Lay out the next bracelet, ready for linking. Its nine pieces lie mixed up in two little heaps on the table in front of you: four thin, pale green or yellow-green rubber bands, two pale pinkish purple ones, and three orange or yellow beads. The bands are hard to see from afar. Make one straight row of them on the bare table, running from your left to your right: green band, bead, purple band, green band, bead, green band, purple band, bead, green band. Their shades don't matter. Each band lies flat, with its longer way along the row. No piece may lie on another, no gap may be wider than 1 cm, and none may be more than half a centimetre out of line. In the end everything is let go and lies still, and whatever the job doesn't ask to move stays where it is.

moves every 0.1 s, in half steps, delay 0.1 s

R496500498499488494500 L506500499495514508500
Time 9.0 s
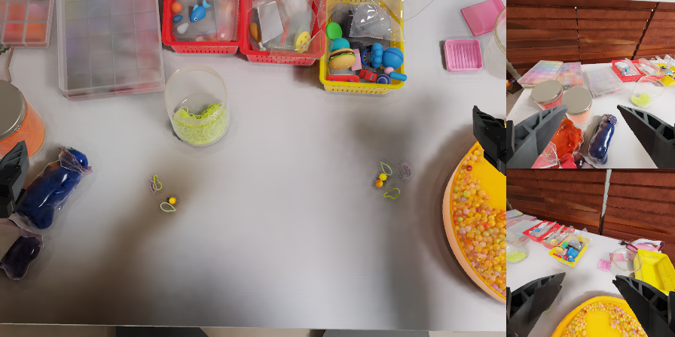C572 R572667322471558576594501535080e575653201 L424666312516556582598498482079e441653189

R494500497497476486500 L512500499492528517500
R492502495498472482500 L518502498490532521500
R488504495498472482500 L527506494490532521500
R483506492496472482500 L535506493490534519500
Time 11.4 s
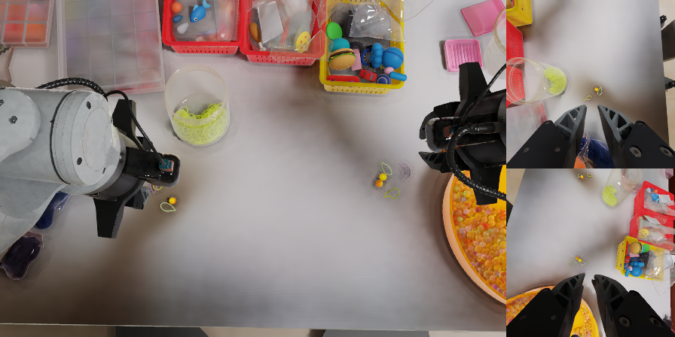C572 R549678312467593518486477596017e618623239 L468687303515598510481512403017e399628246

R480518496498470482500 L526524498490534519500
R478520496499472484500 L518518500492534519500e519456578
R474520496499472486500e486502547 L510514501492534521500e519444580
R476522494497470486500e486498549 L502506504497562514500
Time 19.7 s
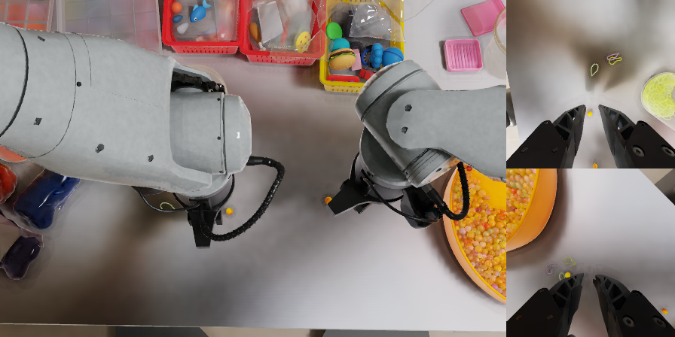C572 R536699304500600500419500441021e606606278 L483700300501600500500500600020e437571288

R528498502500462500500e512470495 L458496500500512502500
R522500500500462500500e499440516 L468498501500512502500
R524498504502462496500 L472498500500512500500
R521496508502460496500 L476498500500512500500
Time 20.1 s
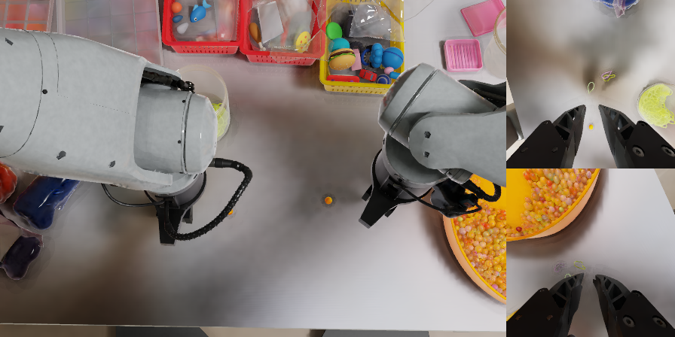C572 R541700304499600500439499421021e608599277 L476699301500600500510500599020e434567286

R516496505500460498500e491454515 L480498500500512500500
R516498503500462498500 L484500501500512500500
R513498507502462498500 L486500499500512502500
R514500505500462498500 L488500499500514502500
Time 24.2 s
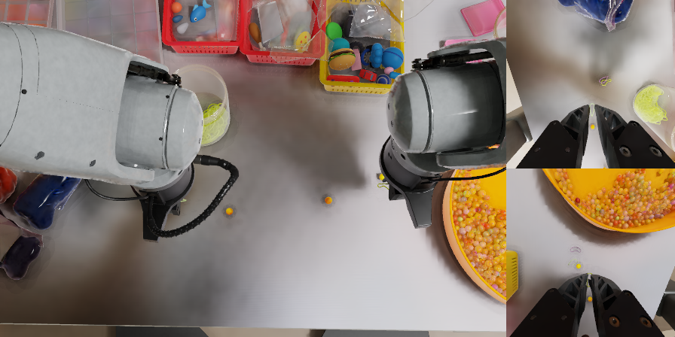C572 R541695305500600500508500400007e597577286 L474695301500600500512500599007e433564284

R474506494500506500494 L535512495500482500494
R466510493500506500494e468504523 L547522492500482500494
R460518493500506500494e457506530 L545528492498484498494
R462526497500506498494 L535530493498484498494
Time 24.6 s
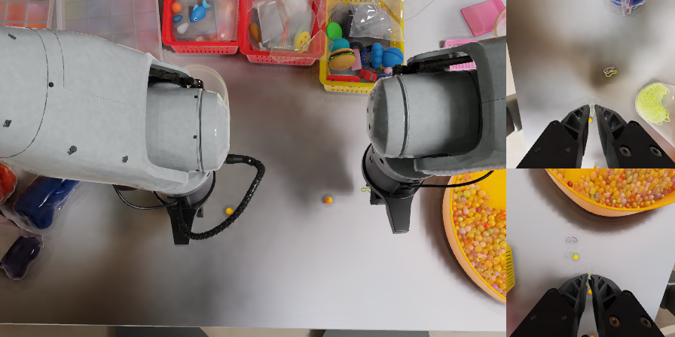C572 R536697304499600500503500400007e594579289 L480698300500600500499500600007e434569286

R470526495498506498494 L520522496500482500494
R476522496500506500494 L512514495500484500494
R486514499500506500494e471496516 L506514499500490500494
R492510497498506500494e469484513 L502520500
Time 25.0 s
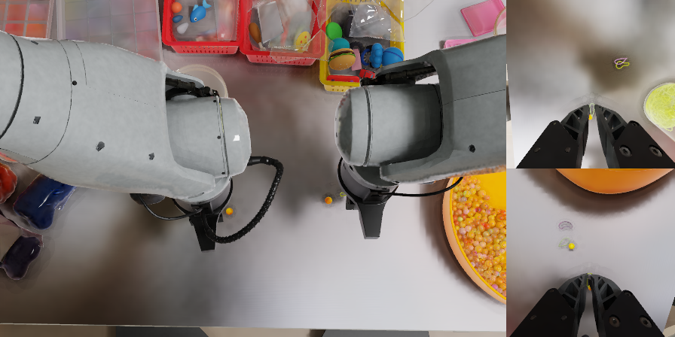C572 R529702302499600499497499400007e588582293 L484702299500600500487500599007e436575288

R503512506 L500518500
R504518504 L500516498e516502505
R502518502 L500510500500502500514e516498503
R502516500e475492510 L498506502500502500512
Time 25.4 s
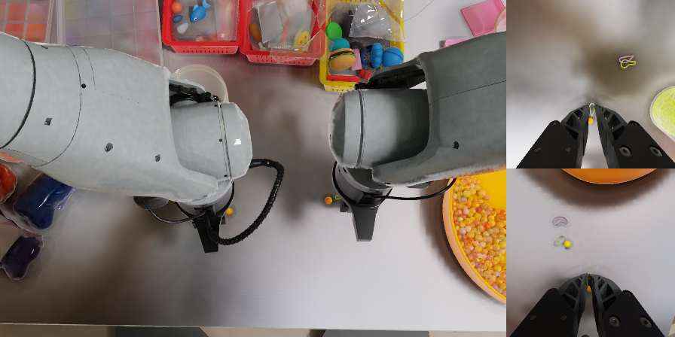C572 R529704303500600500496500400007e584581295 L484705299500600500487500599009e437576289

R504510502502500498517e475486510 L498500502500500500508
R508504505502500496517 L498496500
R504498502500500498512 L500484500
R502494502 L500474498
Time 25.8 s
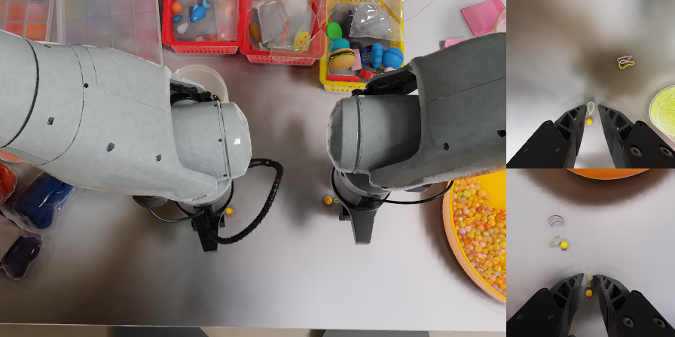C572 R529706302500600500496500400022e581580296 L484704299500600500487500599017e436575288

R502484504 L483476509500484500494
R502474502e492464497 L466484517500466500494
R511476507500494500495e490458495 L454488526500460500500
R521484516502484500495 L452488526500460500500
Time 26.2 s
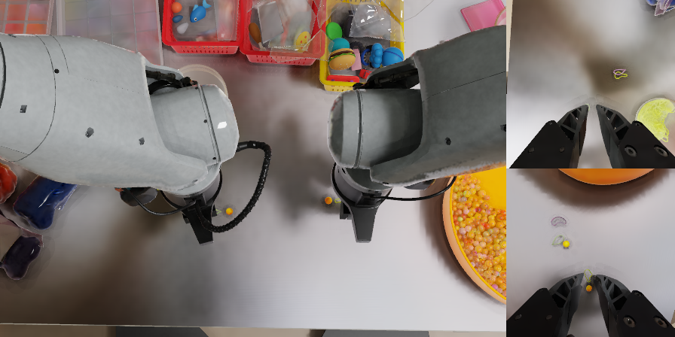C572 R529702303500600499498499400020e581576295 L479700301500600499468501595012e431573286

R532488521502482498500 L456492526502460500500e471490485
R534486521502484498500 L462496521502462500500e479492488
R532488521502484498500 L468498517502462500500
R530492521500484500500 L475498516500460500500
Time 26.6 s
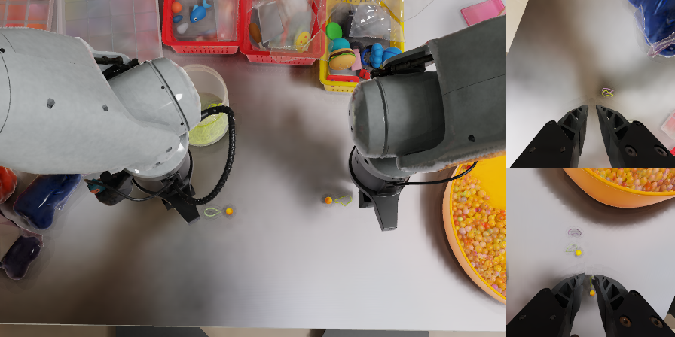C572 R535700306500600500512500401018e581571294 L471699306500600500442500582012e425572284

R527496518500484500500 L481500512500460500500
R523496518502484498500 L483500511502462500500
R517498514502482498500 L487500507500462500500
R515498511502482498500 L489500507500462500500
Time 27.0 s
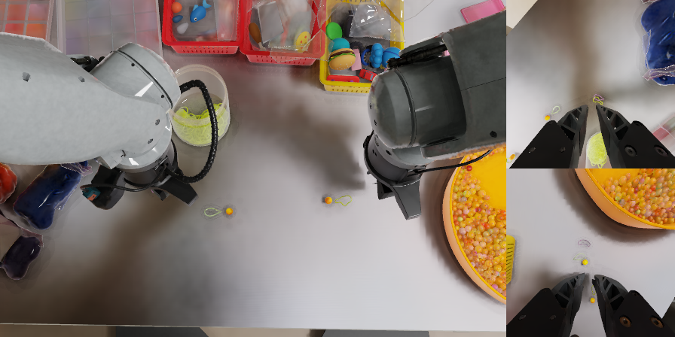C572 R539699308499600500525500403018e580568293 L467699307500600499421500561012e422573282

R513498509500484498500 L491502507502462500500
R511498509500484500500 L492502505500460500500
R511498511502484500500 L492502505500460500500
R511498507502484498500 L491500507502462500500
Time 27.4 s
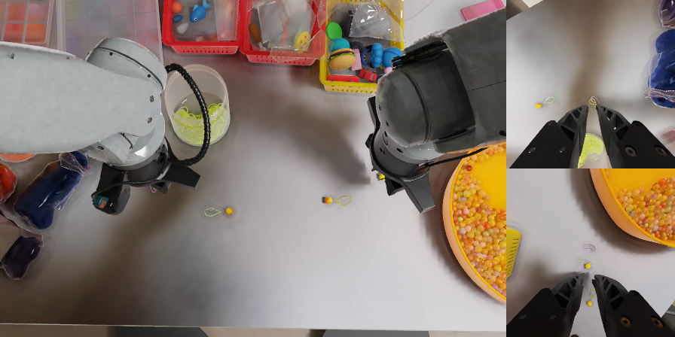C572 R540699309499600500536500407018e579566293 L465699308500600500407500535012e420574281

R507498507500482498500 L496500504500442500500e477520492
R507500507500482498500 L500502502500422500500e473528490
R507500509502484498500 L504502500500416498500
R508498505500484500500 L502502500500416498500
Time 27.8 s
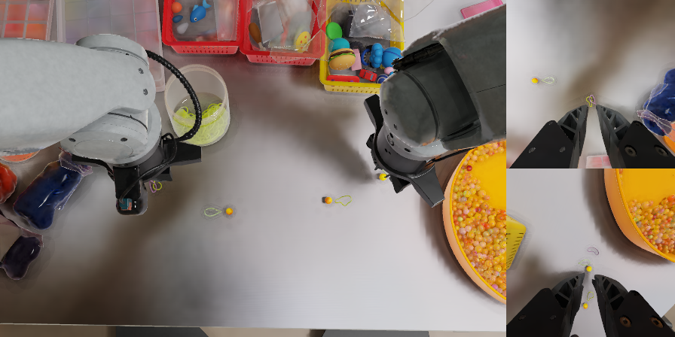C572 R541699310500600500548500412018e577565293 L465699309500600500401500484012e416578280

R508498505500482500500 L498502500500436500500
R507498509502482498500 L496502502500456500500
R505498506502490498500 L498500502500478500500e485516493
R504498504 Le488512495
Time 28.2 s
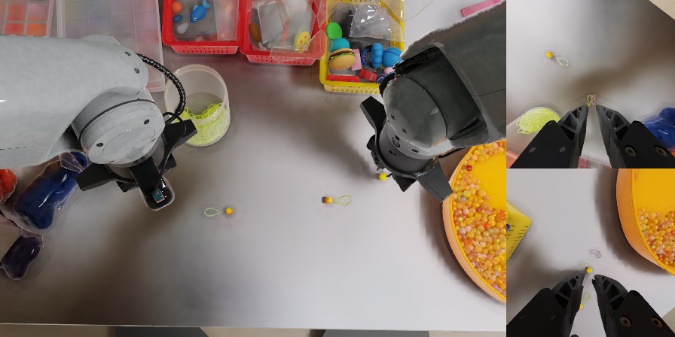C572 R542699310500600500557500418018e576564293 L464699309500600500412500452012e414580279

R504500502
R504500504
R502500502
R502500502
R502506502 L500508498
R502512504 L503516494
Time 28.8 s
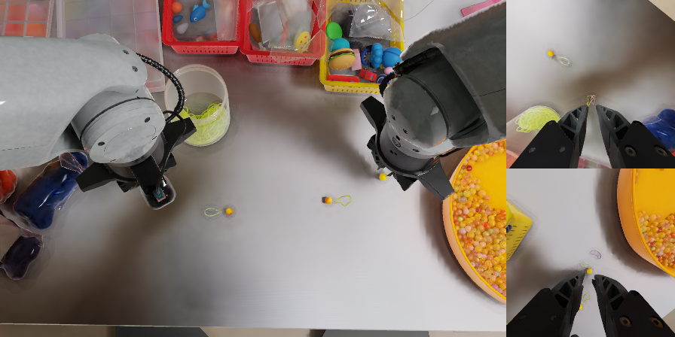C572 R542699311500600501558501418018e576565294 L464699309500600500413500450012e413582278

R502518502 L503518494
R502520500 L502518496
R502518498 L502516498
R500518498 L502516498
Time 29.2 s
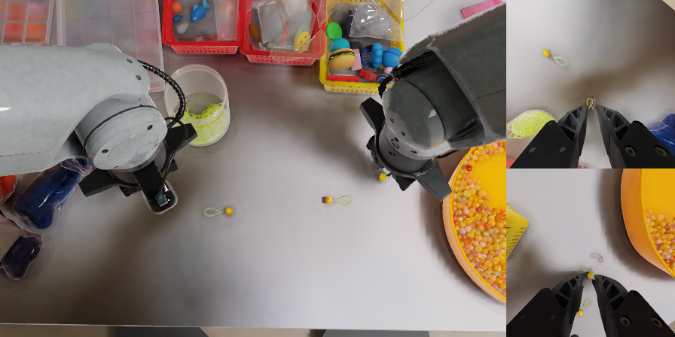C572 R542703311500600501558501418018e575567295 L465703308500600500413500450012e414584279

R500516500 L502512498
R500512500 L500508498
R500508500 L485504491
R500506500 L469502483
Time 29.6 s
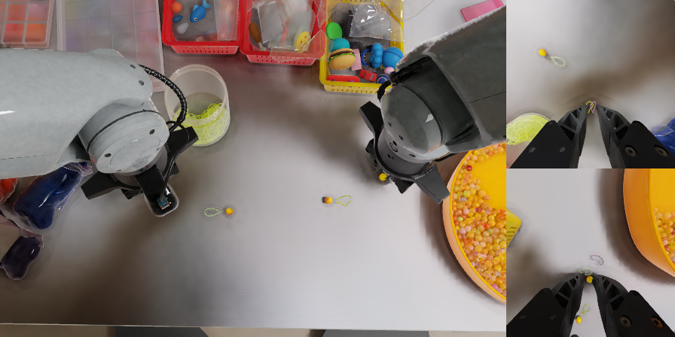C572 R543705311500600500558500418018e574569295 L464704308500600500413500450012e413585279

R500504500500500500482 L477500486
R500502500500500500482 L495500494
R498502500500500500491
R498502500500500500491
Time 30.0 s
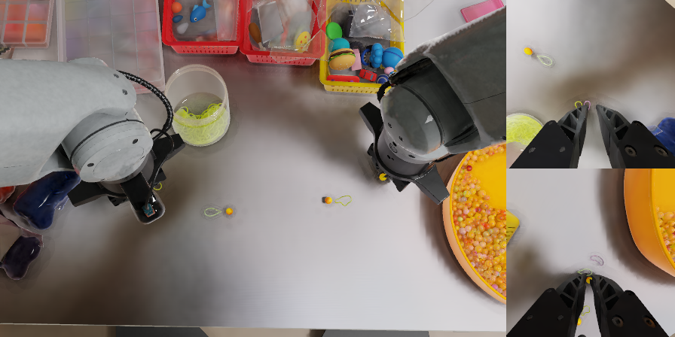C572 R543705311500600500558500418010e575568295 L461705306500600500413500450012e411584277

R500500500500500500491
R500486500 L502490500
R500474500 L502482500
R494466499500504500491 L502480500e489496491
R490470497 L504484502e491500493
R488476497500504502491 L506488503
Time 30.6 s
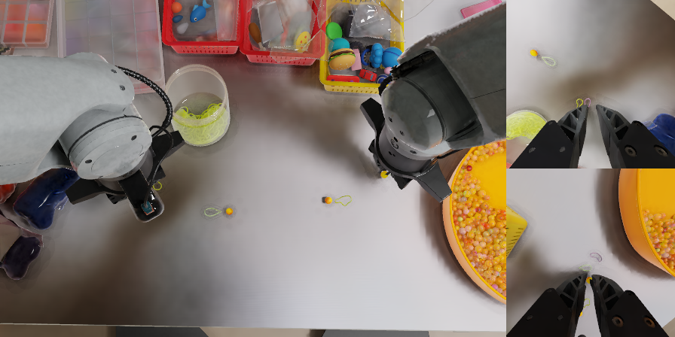C572 R542700311500600500556500417010e575566294 L461701306500600500413500450012e410583276

R490480499 L504492500
R492484499500504500491 L504492500
R494490499 L502494500
R490486497500508500491 L502490500
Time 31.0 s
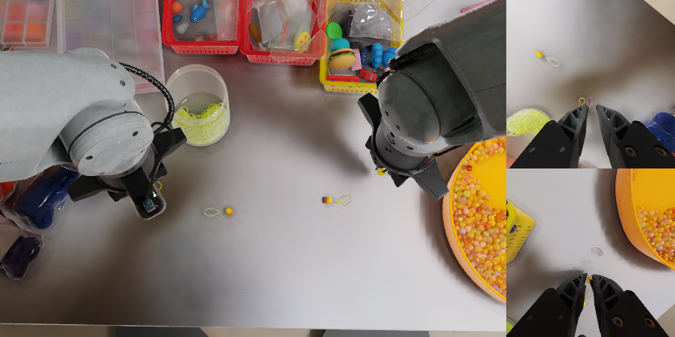C572 R540698311500600500555500416010e576563293 L462700306500600500413500450012e410583276

R486480495500514500491 L502486500
R488484497500508500491 L502490502
R494494499 L502496502
hold
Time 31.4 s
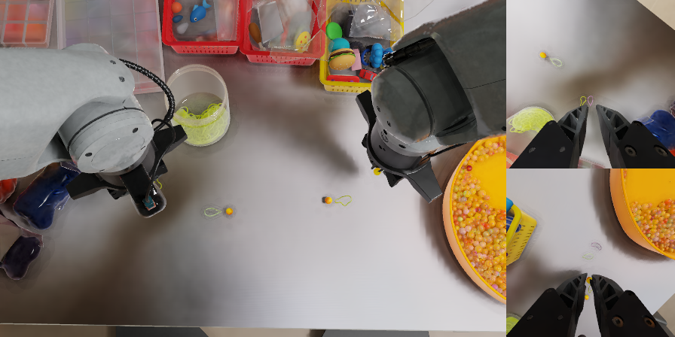C572 R539696310500600500550500413010e576563292 L462699307500600500413500450012e410582276

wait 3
R488498497500508500491
R474500494500516502491
R449504486500518502491
R434506478500518500491
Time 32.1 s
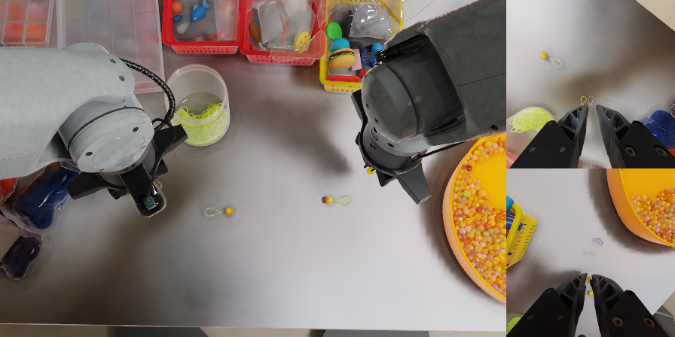C572 R534695310501600501540500408010e575564293 L462698307500600500413500450012e410582276

R453504482498508502491
R455508482498508502491
R443512483500514500491
R447510485500508502491
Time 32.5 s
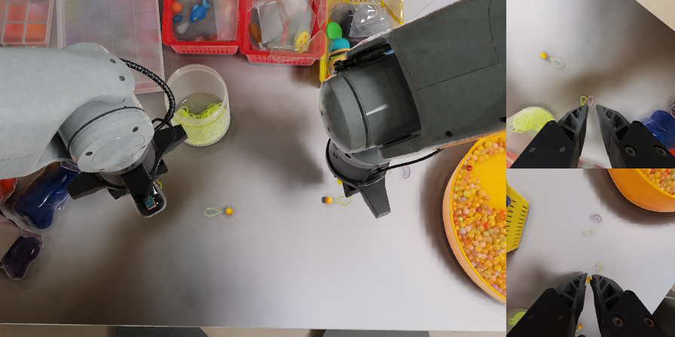C572 R523697306501600501531500405010e571568296 L462698307500600500413500450012e410582276

R447514483500510502491
R439518485500516500491
R447516481498510502491
R459514486498510502491
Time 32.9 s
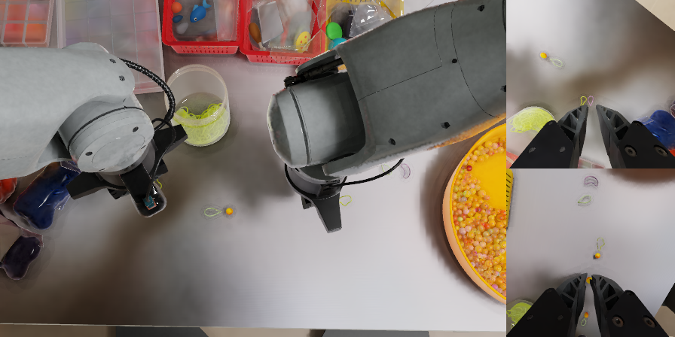C572 R512699303500600500523500403010e566574299 L462698307500600500413500450012e410582276

R463516489500516500491
R469512491500518500491
R483508492498518500491e480504502
R492512499500510500491e476494502
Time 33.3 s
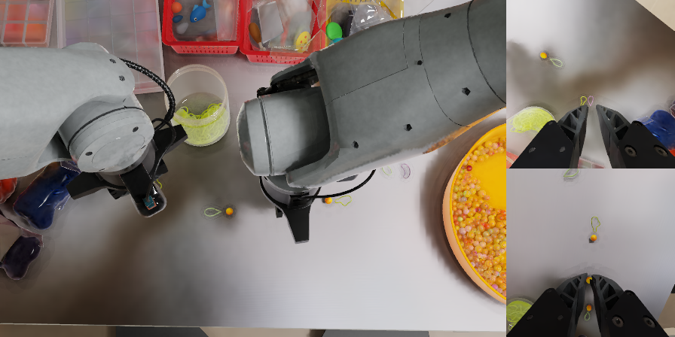C572 R507701301500600499510499400010e562579300 L462698307500600500413500450012e410582276

R502518504
R504518502
R502516500
R502510500500500500514
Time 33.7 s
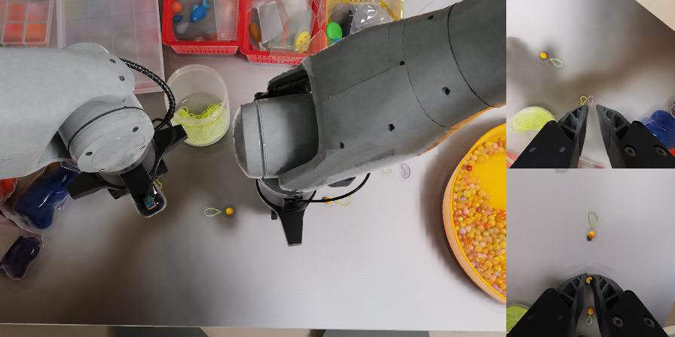C572 R507704302500600500509500400010e559579300 L462698307500600500413500450012e410582276

R502506500500500500507e486492499
R502502500e484486499
R504496504
R502484504
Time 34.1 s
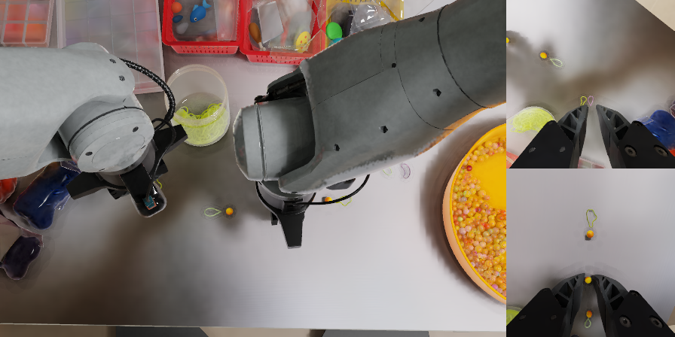C572 R507705302500600500509500400017e558578300 L462698307500600500413500450012e410582276

R500474502
R523478508500516500500
R547486514502532500500
R567492518500534500500e553482491
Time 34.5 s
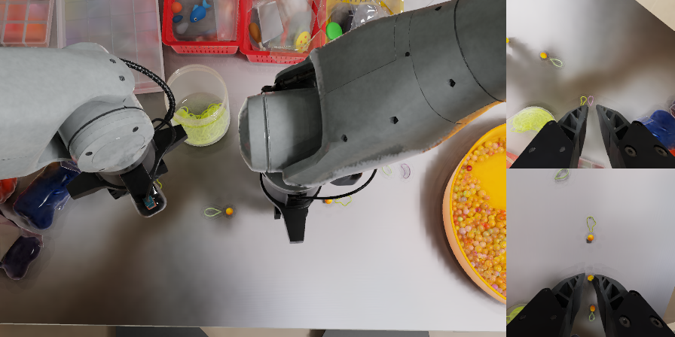C572 R511701303500600501498501400017e562575299 L462698307500600500413500450012e410582276

R571492516500528500500e551478486
R567492520502524500500
R565494516500526500500
R569494518500530500500
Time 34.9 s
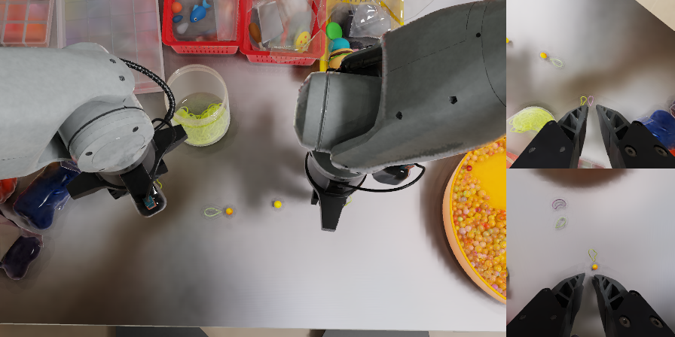C572 R524700306500600500479500402017e573572297 L462698307500600500413500450012e410582276

R555496515500524500500
R553496513500526500500
R557496515500534500500
R555498515500538500500
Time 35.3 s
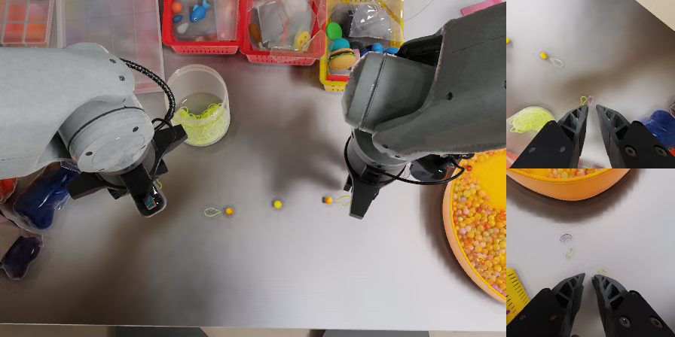C572 R536699309500600500458500409017e582572293 L462698307500600500413500450012e410582276

R545500514502538500500
R537500511502538500500
R531500509500536500500
R525500508500536500500
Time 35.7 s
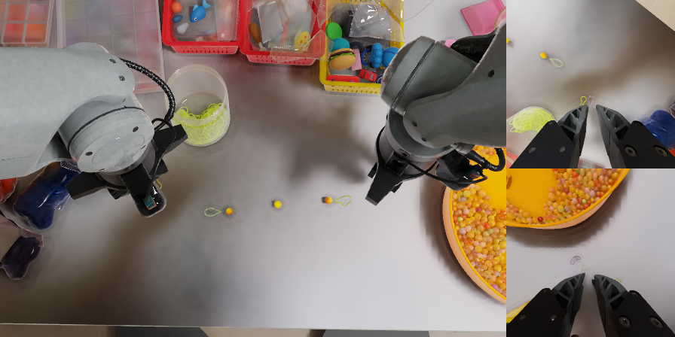C572 R543699311500600500438500422017e589572290 L462698307500600500413500450012e410582276

R523500510502538500500
R519500508502536500500
R516500505500536500500
R514500505500536500500
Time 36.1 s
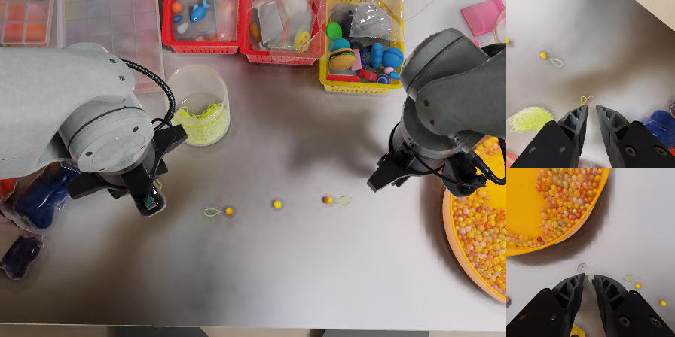C572 R547699312500600500419500441017e593573288 L462698307500600500413500450012e410582276

R514500505502536500500
R510500505502538500500
R508500503500536500500
R508500501500536500500e519516490
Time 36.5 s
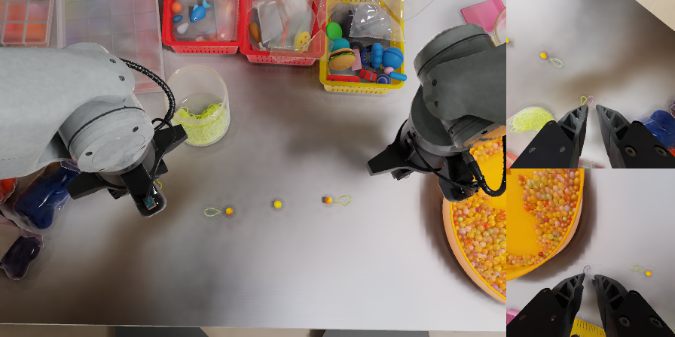C572 R549699313500600500405500468017e595574287 L462698307500600500413500450012e410582276

R510502503500536500500e521518490
R504502500500522502500
hold
hold
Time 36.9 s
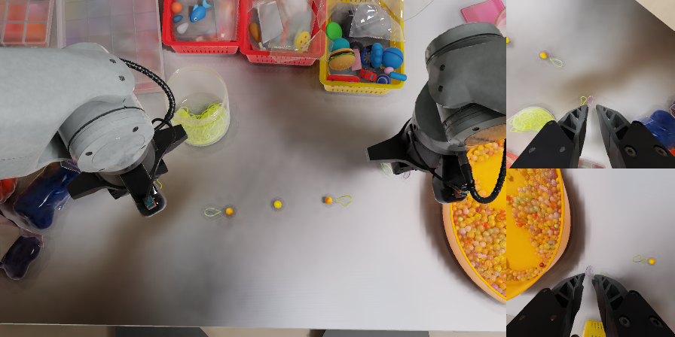C572 R550699313500600500401500484017e597576286 L462698307500600500413500450012e410582276

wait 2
R502506500500500496500 L507506509502514500500
R502510500501500494500 L513512517502528500500
R502512500501502494500 L513516517500532500500
R502514500501502494500 L509516515500532500500
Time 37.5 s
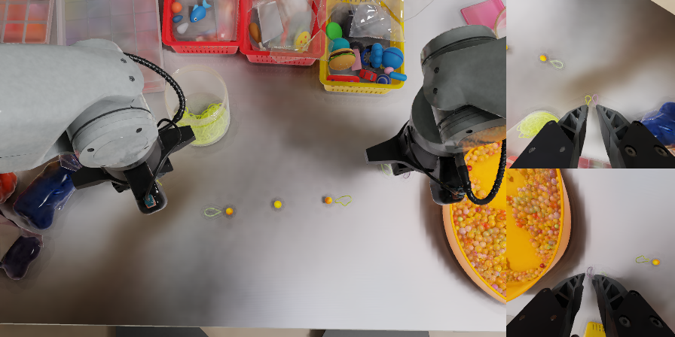C572 R551700313503600500401503485017e596577287 L464700309500600501406500465012e413582278

R502514500501502494500 L505516508500532500500
R502514500501502494500 L504518504498532500500
R500514502 L500518500498518500500
R500516500 L498518500e498520500
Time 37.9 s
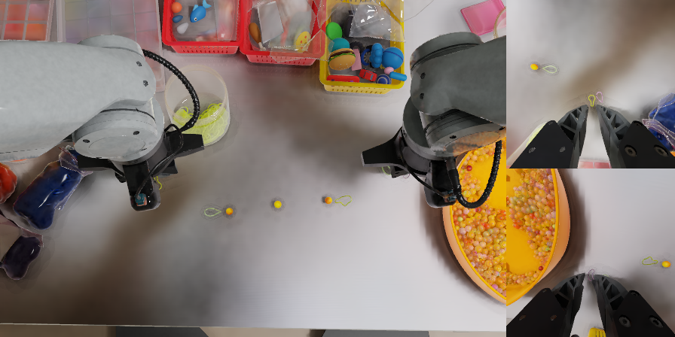C572 R551703313506600501401507486017e594578289 L465703311500600500401500484012e415583280

R500514500 L498516498e496520500
R500512500 L500514498
R500508502 L500510500
R500506502 L502506500
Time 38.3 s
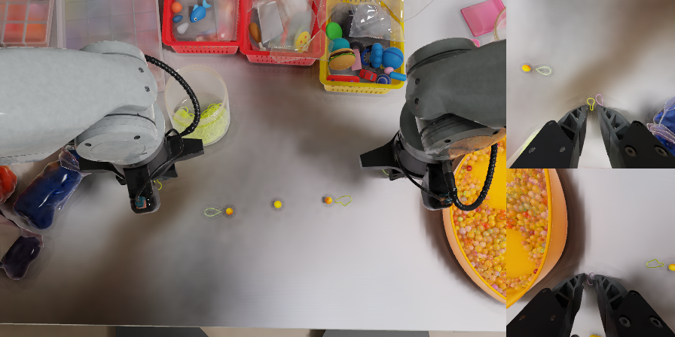C572 R551705313507600500401507487017e593580290 L465706311500600500401500485012e415586281

R500504502500498500483 L502502500502500500488
R498502502500498500483 L500502502502498500488
R500500502500500498493
R500500500500500500494
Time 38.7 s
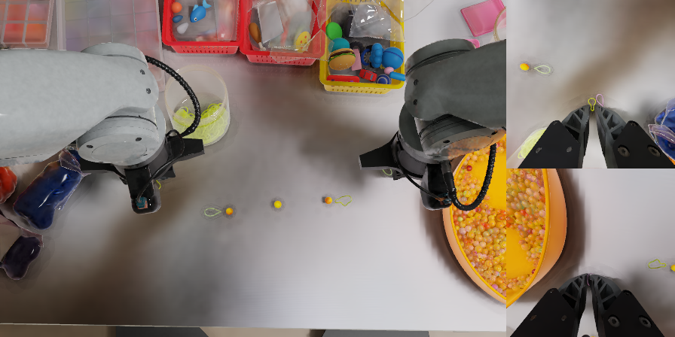C572 R551706313507600500401507486006e592580290 L465706311500600501401500485005e415586281

R500500500500500500494
R500500500500500500494
R500486500500500504494 L500486498
R500472500499500508494 L500472498
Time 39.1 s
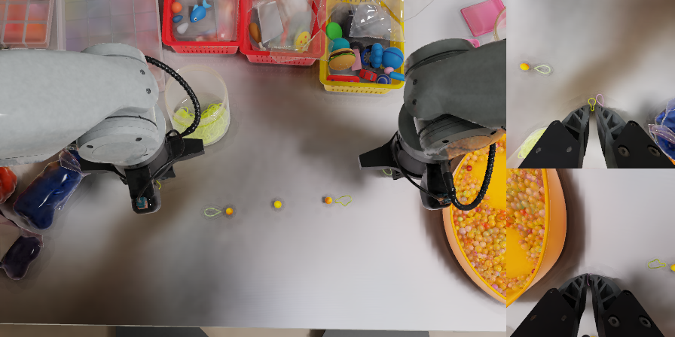C572 R551705313506600500401506486006e593579289 L465705310500600500401500484005e415585280

R490458503499490510494 L507458507500510500496
R478450504499480510494 L517450512500522500496
R476460504501470506494 L519458514502532500496
R478472504502462502494e505492494 L515470511502538500496
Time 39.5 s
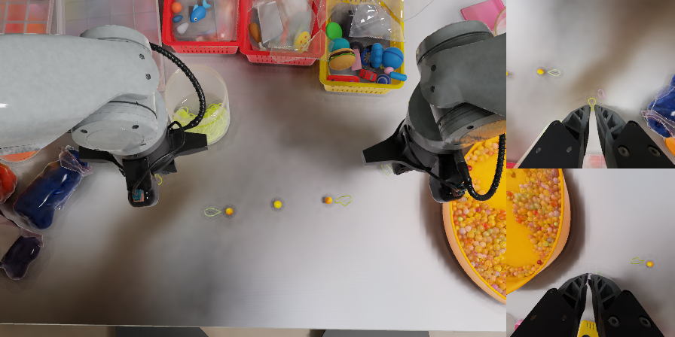C572 R549698313501600499403500476006e596576287 L467698311500600500400500495005e415582280

R486486501500478500494e504502498 L508486505500522500496e498498500
R492494501 L504494504e494506497
hold
hold
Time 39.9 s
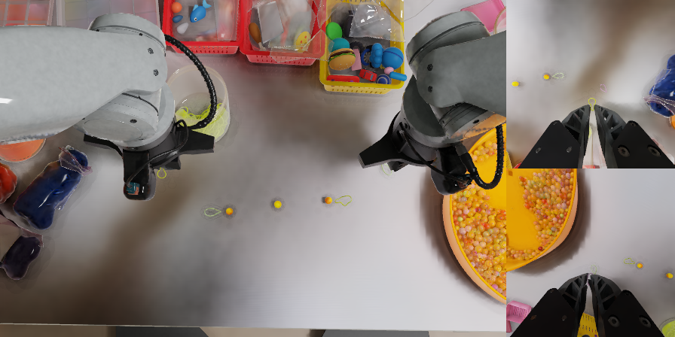C572 R546695314500600500407500464006e596575286 L469695312500600500400500508005e416580280

L496500502
L496500502
hold
hold
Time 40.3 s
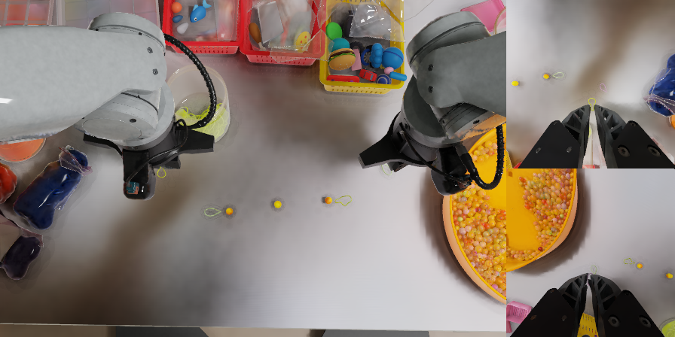C572 R546695314500600500407500464006e596575286 L469695312500600500400500508005e415580280

hold
R500500500500492500494 L500500500500536500496
R500500500500486500494 L500500500500570500496
R500500500500484500494 L506500497500560500496
R500500500500484500494 L512500495500544500496
R500500500500484500494 L525500490500540500496
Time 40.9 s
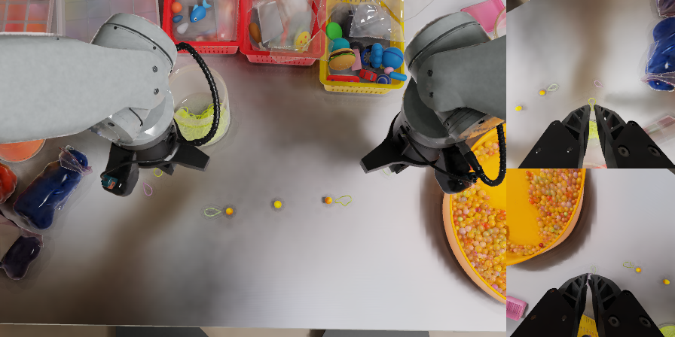C572 R546695314500600500412500453006e596575286 L469695313500600501413500549005e417580281

R500500500500484500494 L533500487500538500496
R502500500500484500494 L552502478498538500496
R502500500500484500494 L567506474498538498496
R502500502500490500494 L550504480500526498496
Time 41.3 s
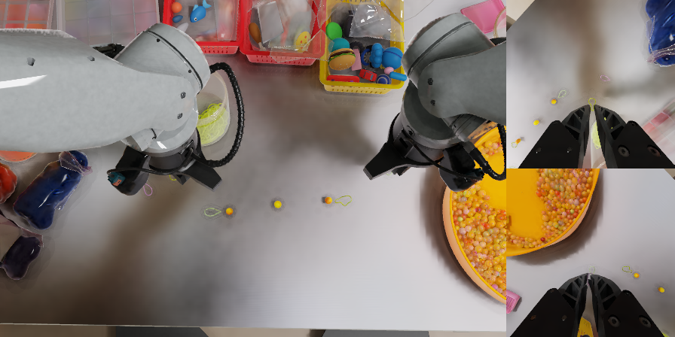C572 R546695313500600500418500443006e596575286 L478696310500600501430499571005e422581284

R502500502500490500494 L548508480498522500496e546490520
R502500502502488498494 L560510479500530500496e564488526
R504500502502492498494 L550508482500526500496
R502498500500490500494 L548512482500524500496
